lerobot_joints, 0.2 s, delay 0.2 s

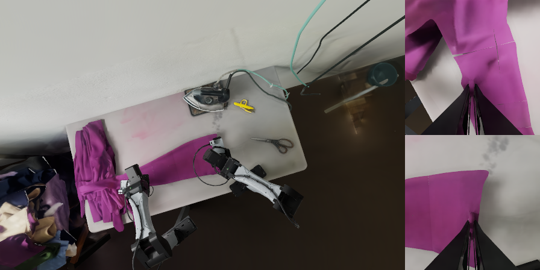R joints 23 63 33 -42 14 39, 215 -185 73, 37 -10 -92, -32 -95 -2, 9. L joints -10 99 62 -51 -12 -67, 307 213 60, 8 19 -98, 84 -54 -3, 9. Camera 228 -102 1236, 9 -7 -99, -59 -80 0
{"right_j1.pos": 22.6, "right_j2.pos": 62.8, "right_j3.pos": 33.1, "right_j4.pos": -42.2, "right_j5.pos": 13.7, "right_j6.pos": 38.8, "right_grip.pos": 9, "left_j1.pos": -9.5, "left_j2.pos": 98.6, "left_j3.pos": 62.4, "left_j4.pos": -50.7, "left_j5.pos": -11.7, "left_j6.pos": -66.5, "left_grip.pos": 9}

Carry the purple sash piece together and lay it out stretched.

{"right_j1.pos": 17.0, "right_j2.pos": 71.0, "right_j3.pos": 45.7, "right_j4.pos": -43.8, "right_j5.pos": 11.4, "right_j6.pos": 26.8, "right_grip.pos": 0, "left_j1.pos": -10.2, "left_j2.pos": 96.9, "left_j3.pos": 71.1, "left_j4.pos": -60.4, "left_j5.pos": -16.0, "left_j6.pos": -75.5, "left_grip.pos": 0}
